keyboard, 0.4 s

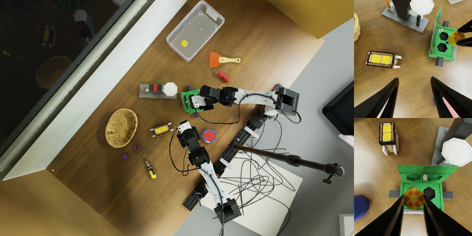R 106 1303 152, -58 81 -12, -23 -1 97, 33. L 43 1276 10, -25 82 51, 90 0 45, 57. Camera 1424, 0 100 6, 100 0 0

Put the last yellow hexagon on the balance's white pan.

R> a24 r54 w17 k1 e6 l2 x33
